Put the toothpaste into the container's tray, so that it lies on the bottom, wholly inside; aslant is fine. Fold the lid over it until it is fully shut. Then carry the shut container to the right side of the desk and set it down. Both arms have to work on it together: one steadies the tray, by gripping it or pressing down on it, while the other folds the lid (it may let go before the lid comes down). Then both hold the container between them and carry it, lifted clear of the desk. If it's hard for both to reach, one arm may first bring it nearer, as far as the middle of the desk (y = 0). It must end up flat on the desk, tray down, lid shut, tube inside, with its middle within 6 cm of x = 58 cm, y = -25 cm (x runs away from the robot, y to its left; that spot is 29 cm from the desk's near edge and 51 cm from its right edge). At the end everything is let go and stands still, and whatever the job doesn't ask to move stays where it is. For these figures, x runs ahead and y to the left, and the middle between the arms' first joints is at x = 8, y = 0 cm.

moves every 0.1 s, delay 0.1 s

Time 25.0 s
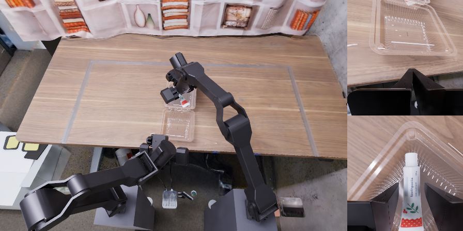C560 R501704400481594529583500555036 L493701332537567564593471478000

R501484498
R501485499
R501484499
R501491499
R505493500498504502500
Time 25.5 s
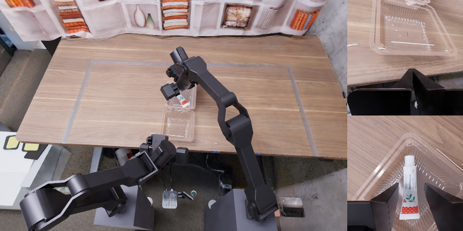C560 R502697399481594530584500555036 L493701332537567564593471478000

R509493500496508504500
R509493500496508504500
R509497500495509505500
R512498500494511506500
R511499501495509505500
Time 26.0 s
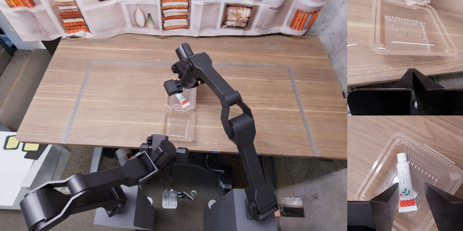C560 R507694399479594526590508544036 L493701332537567564593471478000

R510499501495509505500
R510500500494509506500
R511500501494510506500
R511500501495509505500
R509500500495508504500
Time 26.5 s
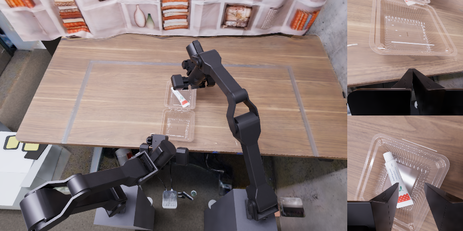C560 R513695399474594522595520526036 L493701332537567564593471478000

R508500500496507504500
R508500501497507504500
R507501500496506504500
R506500501496506503500
R506500501497505503500
